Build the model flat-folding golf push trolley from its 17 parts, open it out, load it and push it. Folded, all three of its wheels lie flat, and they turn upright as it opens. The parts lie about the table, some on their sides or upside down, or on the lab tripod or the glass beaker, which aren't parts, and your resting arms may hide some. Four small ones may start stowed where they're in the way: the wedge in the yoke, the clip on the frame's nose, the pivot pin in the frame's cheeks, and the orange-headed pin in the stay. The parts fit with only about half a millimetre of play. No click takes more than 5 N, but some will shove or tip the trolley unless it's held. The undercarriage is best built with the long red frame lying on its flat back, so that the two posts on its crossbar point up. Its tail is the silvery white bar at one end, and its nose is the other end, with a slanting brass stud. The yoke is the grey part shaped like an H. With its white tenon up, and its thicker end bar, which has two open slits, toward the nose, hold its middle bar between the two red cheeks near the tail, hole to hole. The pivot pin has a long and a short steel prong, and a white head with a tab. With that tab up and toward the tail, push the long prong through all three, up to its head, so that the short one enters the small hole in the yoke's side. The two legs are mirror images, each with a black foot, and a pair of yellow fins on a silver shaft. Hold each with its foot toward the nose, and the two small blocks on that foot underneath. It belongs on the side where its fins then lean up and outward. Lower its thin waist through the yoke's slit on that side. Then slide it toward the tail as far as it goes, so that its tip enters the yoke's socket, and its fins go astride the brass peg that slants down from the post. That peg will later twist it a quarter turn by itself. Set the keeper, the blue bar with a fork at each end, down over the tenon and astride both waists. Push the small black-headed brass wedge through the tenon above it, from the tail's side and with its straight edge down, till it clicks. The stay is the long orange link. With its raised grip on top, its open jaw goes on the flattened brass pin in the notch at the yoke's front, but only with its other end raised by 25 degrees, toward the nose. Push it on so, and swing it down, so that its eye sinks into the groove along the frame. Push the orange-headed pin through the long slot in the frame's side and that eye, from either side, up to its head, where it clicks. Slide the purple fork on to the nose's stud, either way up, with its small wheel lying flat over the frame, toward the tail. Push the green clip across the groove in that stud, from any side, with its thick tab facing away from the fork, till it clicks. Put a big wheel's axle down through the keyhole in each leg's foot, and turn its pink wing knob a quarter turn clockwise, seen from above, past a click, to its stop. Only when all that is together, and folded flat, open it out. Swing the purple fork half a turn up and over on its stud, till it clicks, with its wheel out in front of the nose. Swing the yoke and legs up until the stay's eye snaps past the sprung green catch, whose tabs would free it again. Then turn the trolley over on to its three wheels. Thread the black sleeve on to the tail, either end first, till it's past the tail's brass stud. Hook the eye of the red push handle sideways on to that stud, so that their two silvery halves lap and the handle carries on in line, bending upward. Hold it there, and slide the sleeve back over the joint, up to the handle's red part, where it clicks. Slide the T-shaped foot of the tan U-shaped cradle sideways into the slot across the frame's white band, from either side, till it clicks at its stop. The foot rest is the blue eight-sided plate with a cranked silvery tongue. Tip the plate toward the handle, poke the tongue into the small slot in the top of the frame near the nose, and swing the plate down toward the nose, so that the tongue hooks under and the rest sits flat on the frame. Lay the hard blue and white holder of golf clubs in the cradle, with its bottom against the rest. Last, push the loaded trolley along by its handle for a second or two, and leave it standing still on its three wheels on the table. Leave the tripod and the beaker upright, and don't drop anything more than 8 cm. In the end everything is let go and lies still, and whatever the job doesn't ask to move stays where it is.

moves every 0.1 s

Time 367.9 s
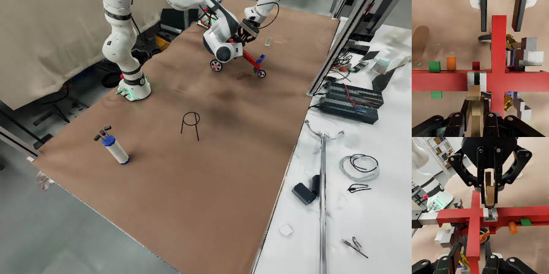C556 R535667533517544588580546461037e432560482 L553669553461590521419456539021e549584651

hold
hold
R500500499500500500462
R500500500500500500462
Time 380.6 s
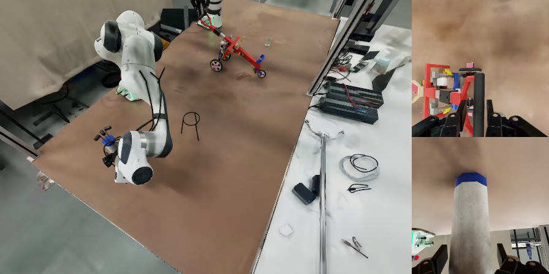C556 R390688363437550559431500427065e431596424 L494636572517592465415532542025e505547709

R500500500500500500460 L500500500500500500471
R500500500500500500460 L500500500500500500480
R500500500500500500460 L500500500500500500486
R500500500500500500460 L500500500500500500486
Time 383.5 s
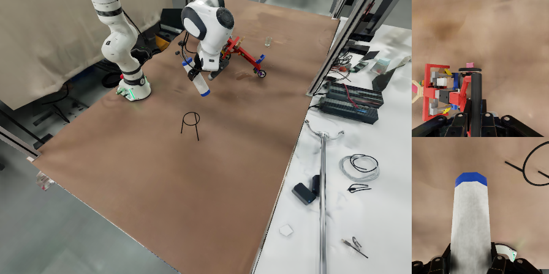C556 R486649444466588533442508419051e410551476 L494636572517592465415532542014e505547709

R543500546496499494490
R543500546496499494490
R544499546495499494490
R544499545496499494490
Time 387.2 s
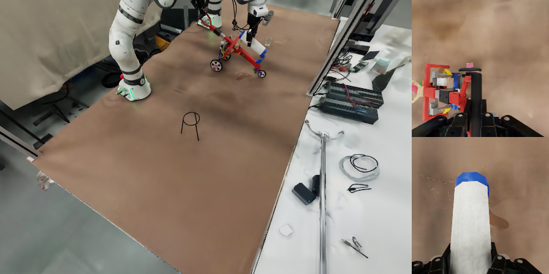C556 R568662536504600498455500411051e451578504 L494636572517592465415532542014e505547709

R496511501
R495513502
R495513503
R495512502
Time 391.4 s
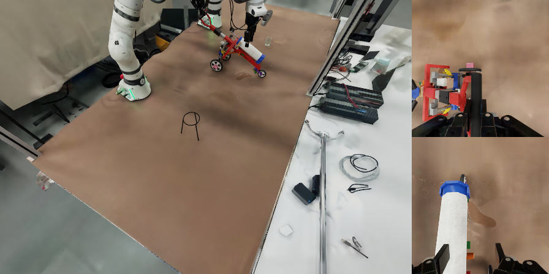C556 R562657524504600499454501411066e443570498 L494636572517592465415532542014e505547709

R476491442
R475490445
R469489449
R467491449
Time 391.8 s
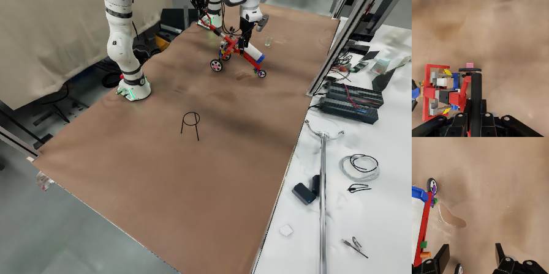C556 R551652500504600499454501411066e431559490 L493636572517592465415532542014e505547709

R463494450
R461496452
R459498457
R459499460
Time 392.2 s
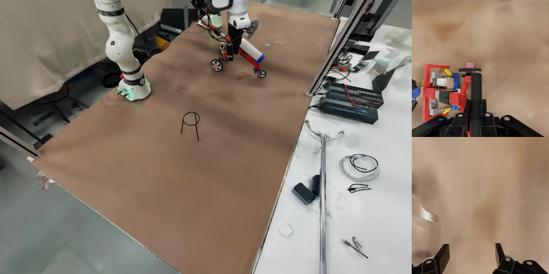C556 R534650480504600499454501411066e416552485 L493636572517592465415532542014e505547709

R470500473
R481501483
R494502495
R499501497
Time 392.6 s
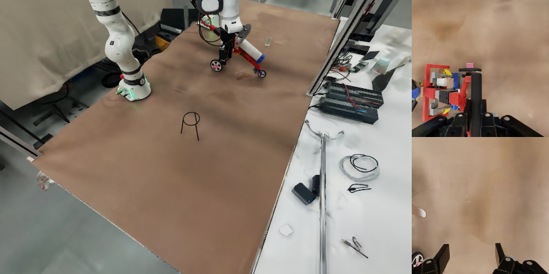C556 R526650474504600500454501411066e408549484 L493636572517592465415532542014e505547709

hold
hold
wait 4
L502500500
L503500499
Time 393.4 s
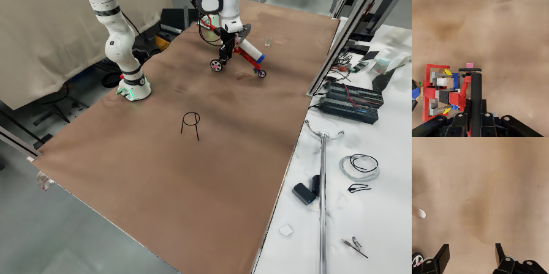C556 R527650474504600499454501411066e408549484 L494636572517592465415532541014e505547709

L507500497
L511500495
L514499493
L515499492
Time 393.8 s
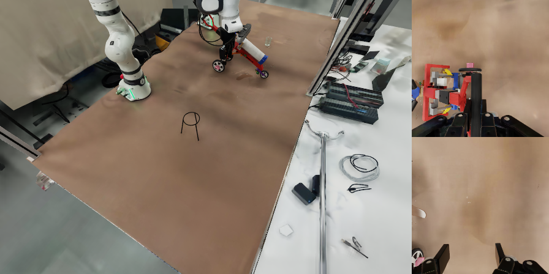C556 R527650474504600499454501411066e408549484 L498635570517592465415531541014e506547707

L517499492
L519499491
L521500490
L521500489
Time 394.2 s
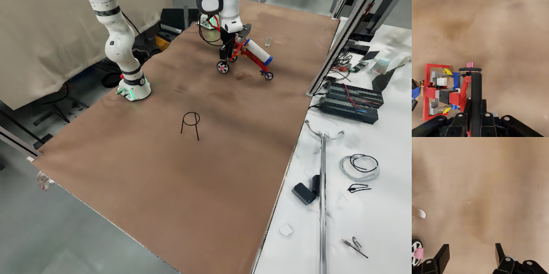C556 R527650473504600499454501411066e408549484 L506636566517592465415531541014e508547704

L521499489
L522499489
L521499489
L521500489
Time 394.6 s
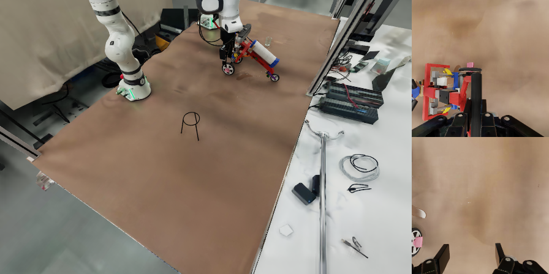C556 R527650473504600499454501411066e408549484 L515635561517592465415531541014e511547700

L520500490
L518499491
L511499495
L508499496
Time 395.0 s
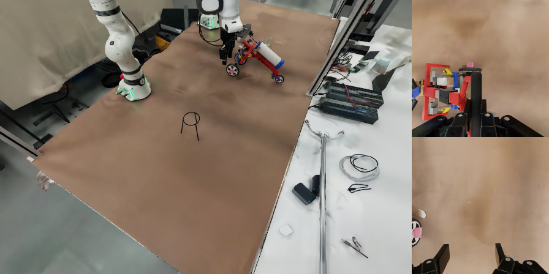C556 R527650473504600499454501411066e408549484 L521635558517592465415531541014e514547697

L508500496
L510500495
L507500496
L504499498
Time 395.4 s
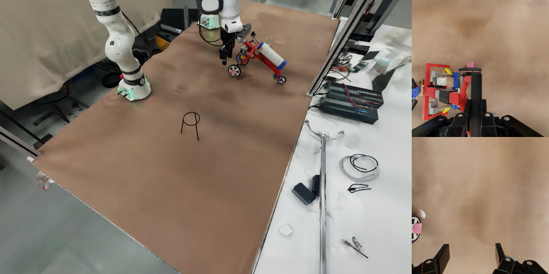C556 R527650473504600499454501411066e408549484 L524636557517592465415532541014e515548696

L504499498
L507499497
L506500497
L504500498
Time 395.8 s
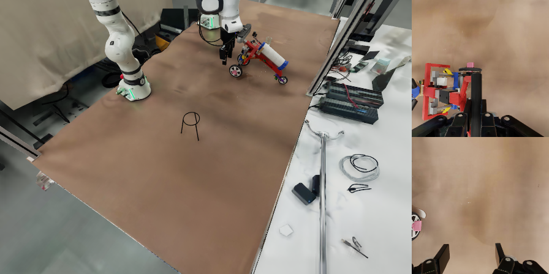C556 R527650473504600499454501411066e408549484 L527636555517592465415532541014e515548695

L503500499
L502499499
hold
hold
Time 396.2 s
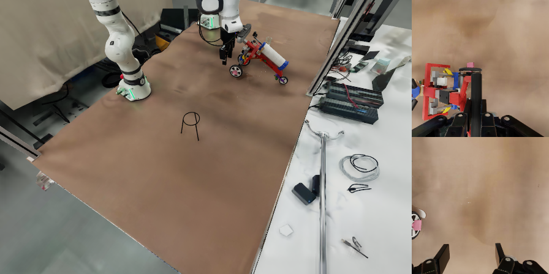C556 R527650473504600499454501411066e408549484 L527636555517592465415532541014e516548695

hold
L500499500500501500526
L500499500500500500526
L500499500500500501525
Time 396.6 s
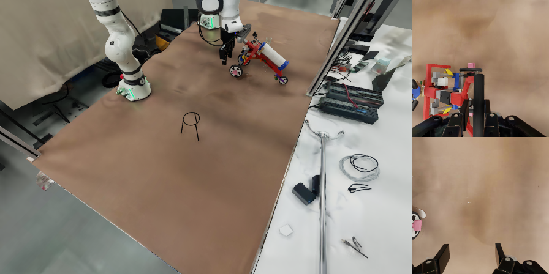C556 R527650473504600499454501411066e408549484 L527635555517592465415532542027e516548695

L500501501500500501517
L500501501500500500509
hold
hold
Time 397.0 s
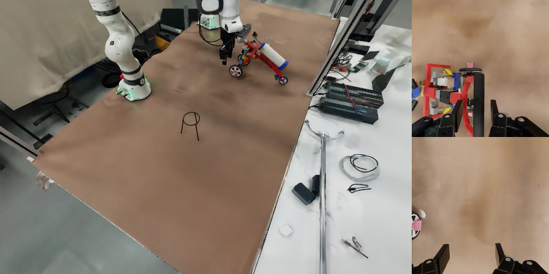C556 R527650473504600499454501411066e408549484 L527635555517592465415531542040e516548695

hold
hold
L499494503
L498488505
L496473510
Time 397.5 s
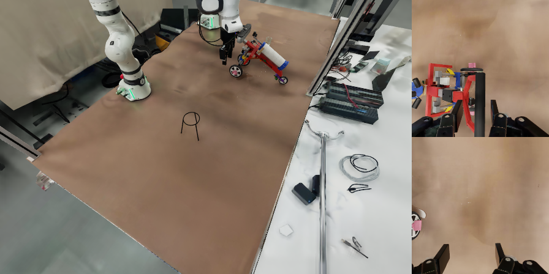C556 R527650473504600499454501411066e408549484 L527632556517592464415532541040e514547697

L494463512
L495456509
L497458506
L499471502
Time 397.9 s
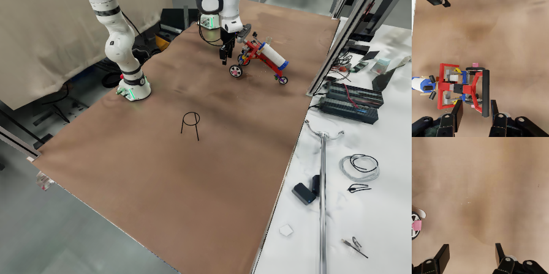C556 R527650473504600499454501411066e408549484 L525614559518592464415532541040e511547703

L499482501
L498494500
hold
hold
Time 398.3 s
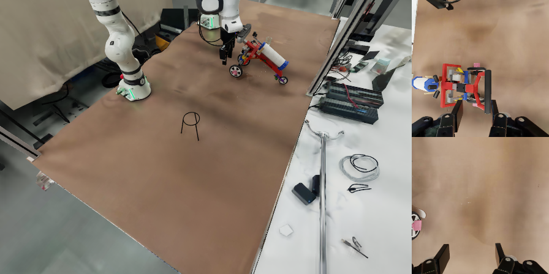C556 R527650473504600499454501411066e408549484 L525611560517592465415532541040e511547703

hold
hold
hold
hold
hold
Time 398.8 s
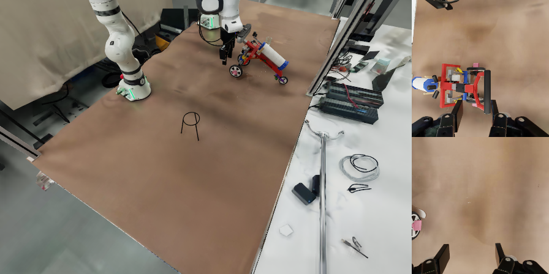C556 R527650473504600499454501411066e408549484 L525611560517592465415532541040e511547703

hold
hold
hold
hold
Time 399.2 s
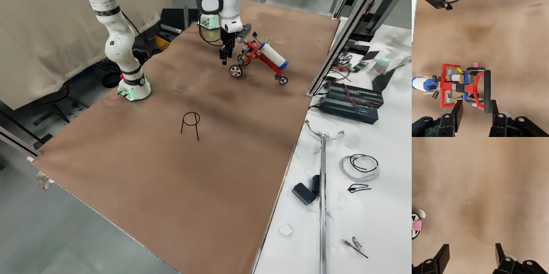C556 R527650473504600499454501411066e408549484 L525611560517592465415532541040e511547703

hold
hold
hold
hold
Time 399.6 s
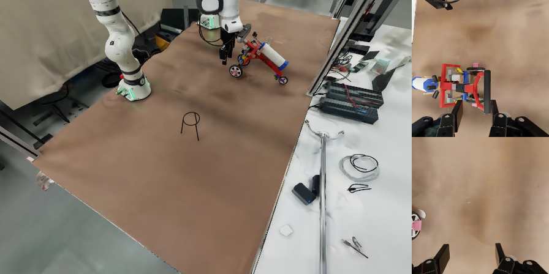C556 R527650473504600499454501411066e408549484 L525611560517592465415532541040e511547703

done
